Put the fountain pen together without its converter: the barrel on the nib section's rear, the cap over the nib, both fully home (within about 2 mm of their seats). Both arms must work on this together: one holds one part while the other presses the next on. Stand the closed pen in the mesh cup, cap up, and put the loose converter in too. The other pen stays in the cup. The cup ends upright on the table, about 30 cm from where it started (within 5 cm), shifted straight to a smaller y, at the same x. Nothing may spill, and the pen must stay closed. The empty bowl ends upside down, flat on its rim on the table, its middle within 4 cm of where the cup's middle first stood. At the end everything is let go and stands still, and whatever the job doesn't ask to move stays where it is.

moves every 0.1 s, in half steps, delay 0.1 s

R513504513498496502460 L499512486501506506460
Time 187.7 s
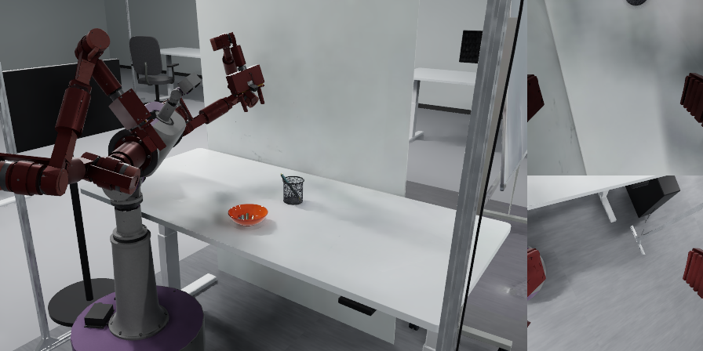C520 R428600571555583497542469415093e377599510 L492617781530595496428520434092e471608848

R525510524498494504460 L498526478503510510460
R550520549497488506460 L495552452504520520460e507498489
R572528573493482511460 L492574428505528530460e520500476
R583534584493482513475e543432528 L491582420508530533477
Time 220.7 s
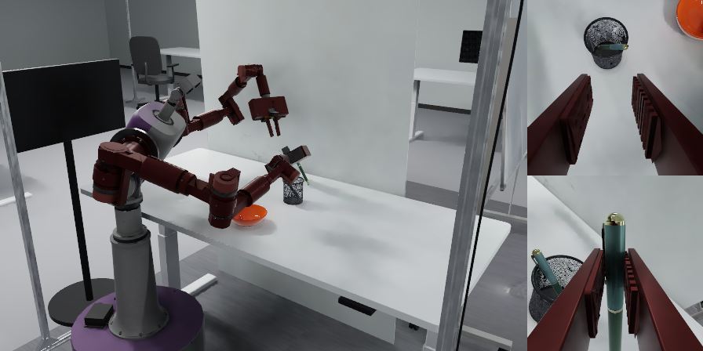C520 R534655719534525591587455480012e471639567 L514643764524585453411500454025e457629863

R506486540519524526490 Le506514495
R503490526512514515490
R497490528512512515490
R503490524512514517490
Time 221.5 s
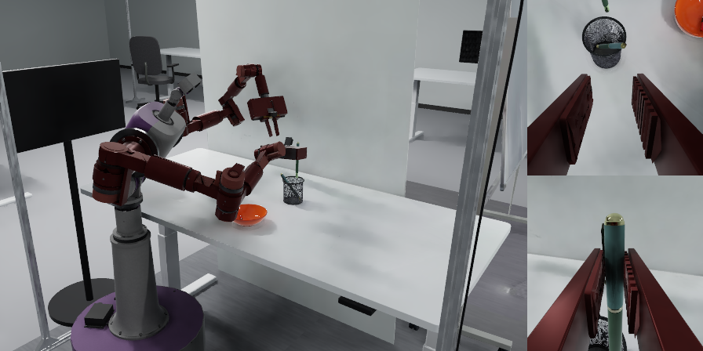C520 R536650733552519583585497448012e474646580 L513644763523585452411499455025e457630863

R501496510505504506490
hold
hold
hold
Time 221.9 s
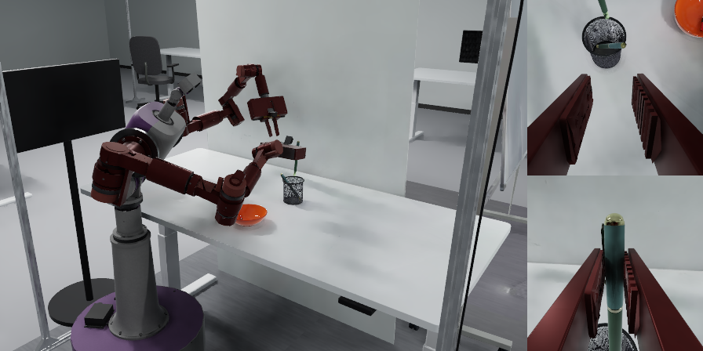C520 R537649734553518583584500446012e474652584 L513644763523585452411499455025e457630863

R498508502
R495516507
R495536509
R497556506
R498566502
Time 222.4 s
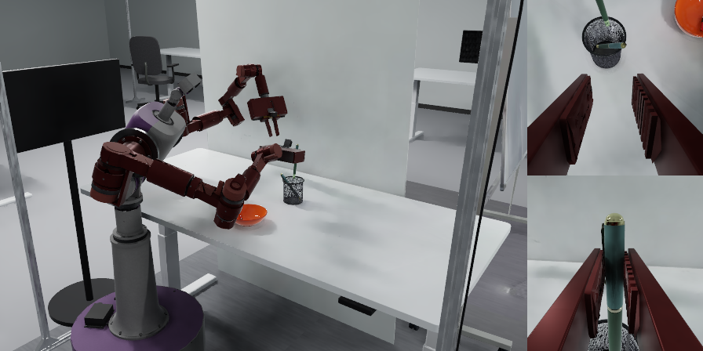C520 R536656735553518583584500446012e472656584 L513644763523585452411499455025e457630863

R500570500
R498570500
R498568500
R500552500
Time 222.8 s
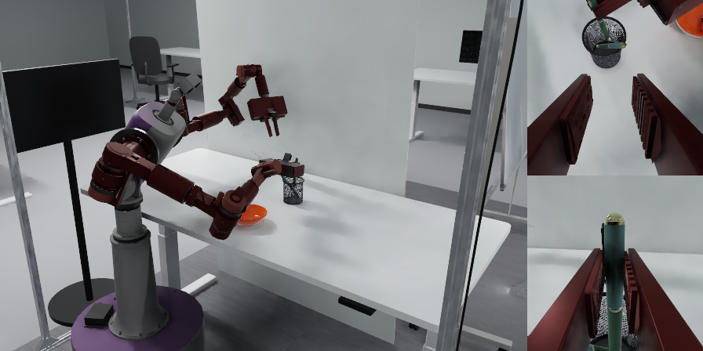C520 R536671735553518583584500446012e470664584 L513644763523585452411499455025e457630863

R500538500
R500524500
R500514500
R498506502
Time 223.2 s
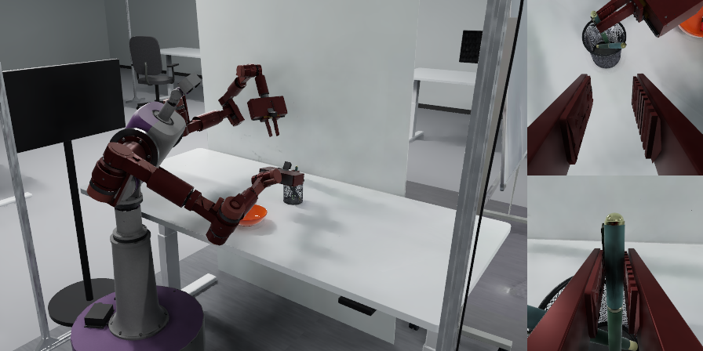C520 R536676735553518583584500446012e468668585 L513644763523585452411499455025e457630863

hold
R500500500500500500514
R500500500500500500512
hold
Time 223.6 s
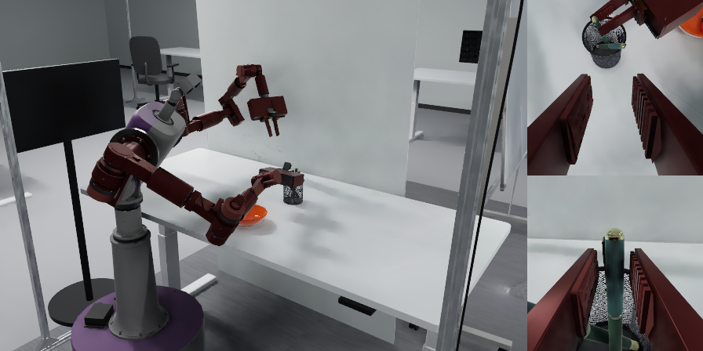C520 R536677735553518583584500446025e468668585 L513644763523585452411499455025e457630863

hold
hold
hold
hold
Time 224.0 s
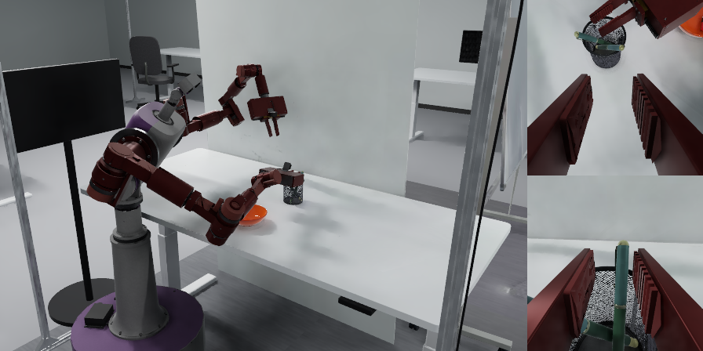C520 R536677735553518583584500446024e468668584 L513644763523585452411499455025e457630863

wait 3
R493494491
R488490481
R476480460
R466472443
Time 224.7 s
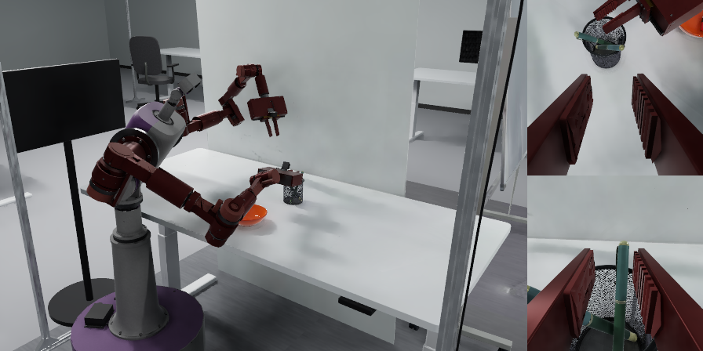C520 R531673729553518583584500446024e467665577 L513644763523585452411499455025e457630863

R452482431488494505494
R437496422479490508494
R429508417467482510500
R420522414455476515500
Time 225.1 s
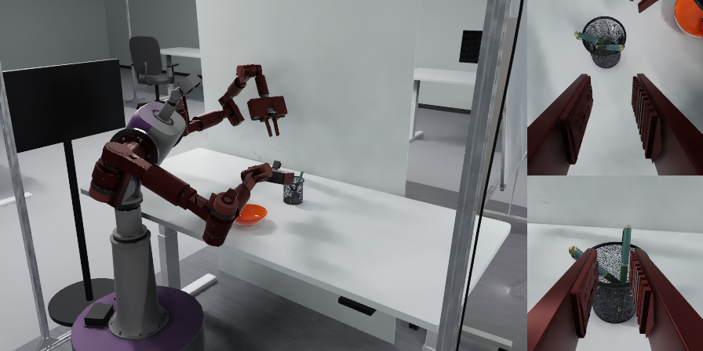C520 R516675713541538583590497457020e467647563 L513644763523585452411499455025e457630863

R427520417452476517500
R432518425452474517500
R441518436450474517500
R448516445448474520500
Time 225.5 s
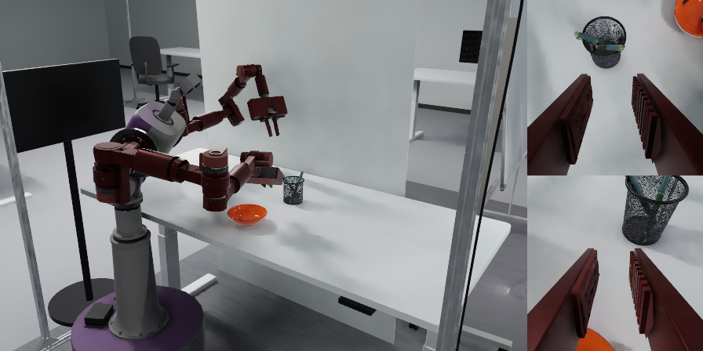C520 R502680697519572566597496478020e469622560 L513644763523585452411499455025e457630863

R453510453448472518500
R455510457446470518500
R453512459446470520500
R453512457446470520500
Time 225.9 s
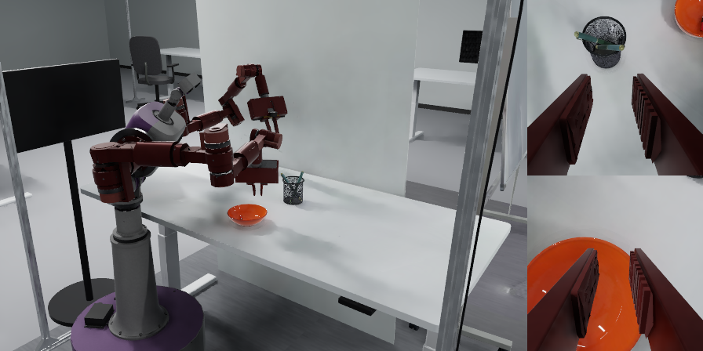C520 R492683687495595532600505501020e472611575 L513644763523585452411499455025e457630863

R455512457448472518500
R455514459450472517500
R465534474467482512500
R475554489483492506500
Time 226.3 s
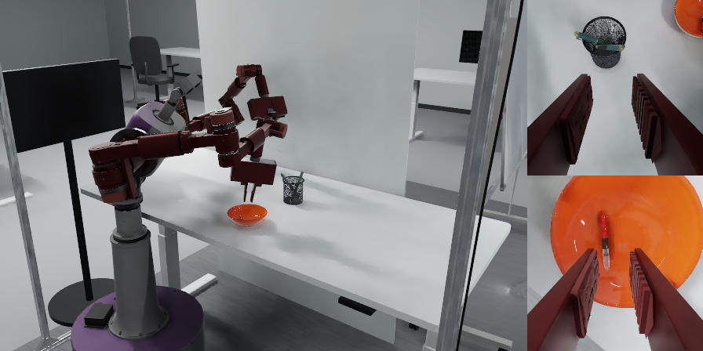C520 R484687680482598502598517514020e475608589 L513644763523585452411499455025e457630863

R485546494492496503500
R492532499
R498516498
R500504500
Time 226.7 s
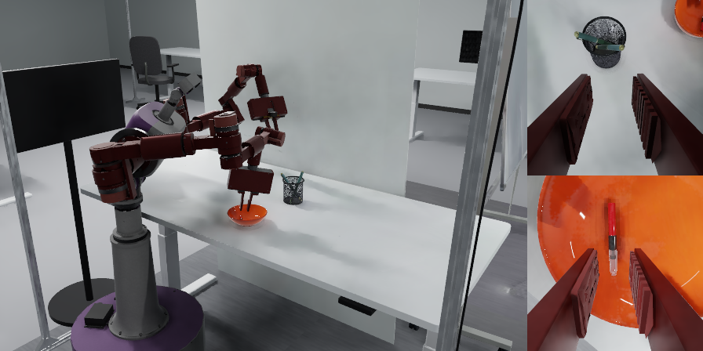C520 R482695679481598498597519514020e476610593 L513644763523585452411499455025e457630863

hold
hold
R496510500500498500500
R494518501500496500500
R492530501500494500500
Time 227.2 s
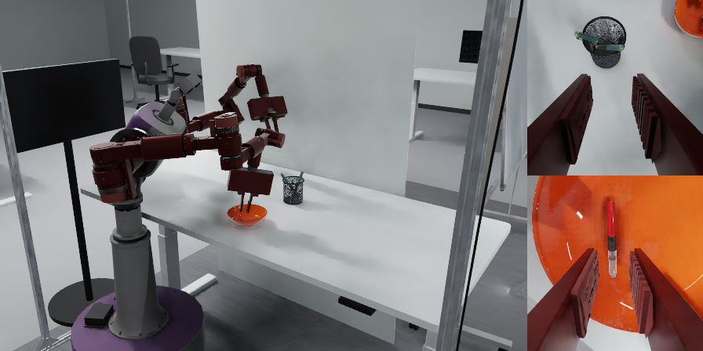C520 R482697679481598498597519516020e476612593 L513644763523585452411499455025e457630863

R490542501
R490538499
R492530499
R496520500
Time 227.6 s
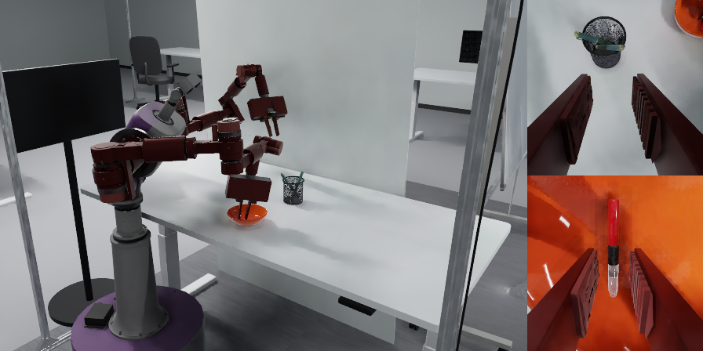C520 R480704679481598498597519517020e477615593 L513644763523585452411499455025e457630863

R498510500
R498504500
hold
R500500500500500500481
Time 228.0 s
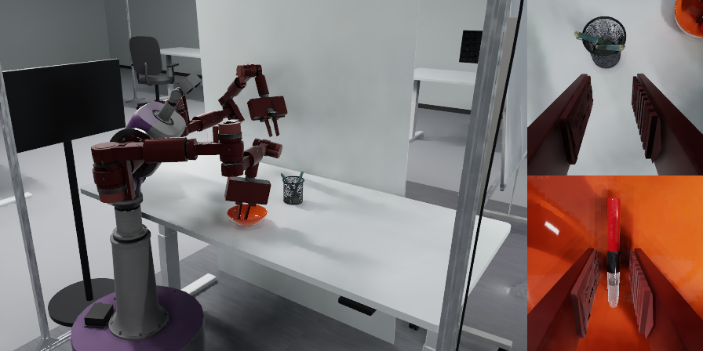C520 R480705679481598498597519518020e477616593 L513644763523585452411499455025e457630863

R500500500500500500481
hold
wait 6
R502490500 L503506488498506500500
R502478500 L503510475496512500500
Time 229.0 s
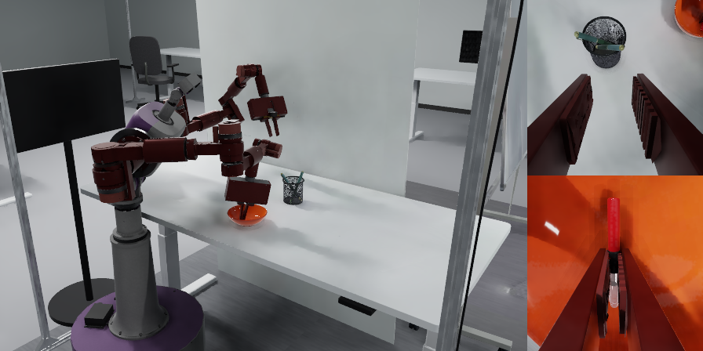C520 R480704679481598498597519518004e477615592 L514645762522584451409499458025e459631862

R506456503504500500497 L506520445492524499500
R511438505506502499497 L511528418488534499500
R535438524519514494497 L512536404488540501500
R559444542533524488497 L511538398486544500500
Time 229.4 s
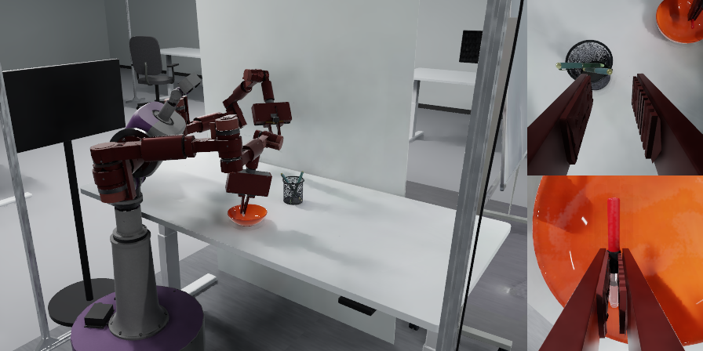C520 R485692683484598510598515513004e476613587 L516650744509579440401499484025e467635854

R574448548543528487497 L511538396486546500500
R580452556549532487497 L513538396486546500500
R582454556549532487497 L512536402486542501500
R582452556549532487497 L511534410488538501500
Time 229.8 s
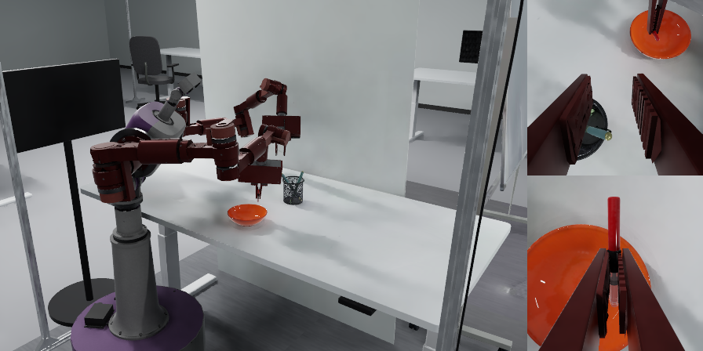C520 R502681696501588547600503492004e474616575 L520658723488572432402500518025e478640841

R580454552547532487497 L507522437492526501500
R574458548543530487497 L502512460496516500500
R550472533529520491497 L500506482498508500500
R530484519517510494497 L500502496e501510494
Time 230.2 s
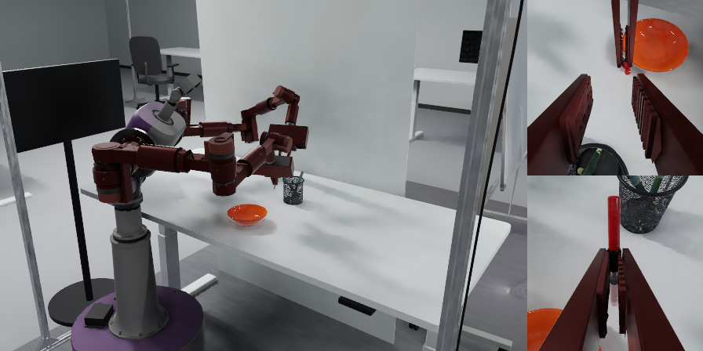C520 R515674704517573566597500475004e472621568 L520660715480570432404500528025e484643833

R515494508508504497497
hold
hold
hold
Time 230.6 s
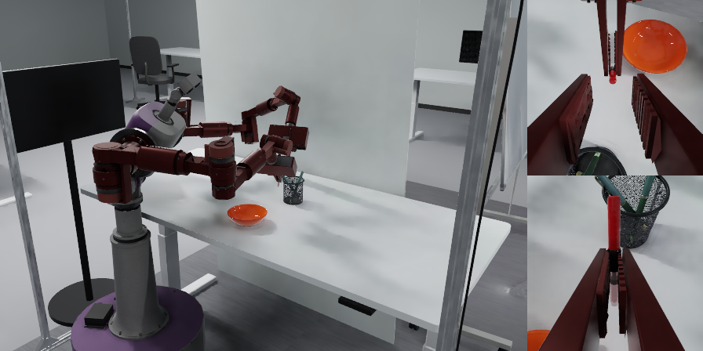C520 R517673705519570568596500473004e472623567 L520661715480570432404500528025e484644832

L500506496
L497510492
L494518483
L493526477
L491528475
